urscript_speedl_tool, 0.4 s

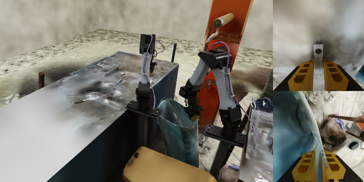R 373 757 866, 22 97 -9, 97 -21 8, 11. L 94 631 1287, 0 100 0, 83 0 -55, 18. Camera 1413, 0 53 85, 100 0 0

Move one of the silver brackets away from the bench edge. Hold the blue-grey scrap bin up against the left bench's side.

speedl(in_tool([-0.021, 0.013, 0.020, -0.05, -0.08, 0.00]), a=5) # right
rq_move(255) # right
speedl(in_tool([0.000, 0.001, -0.001, -0.01, 0.01, -0.01]), a=5) # left
rq_move(145) # left
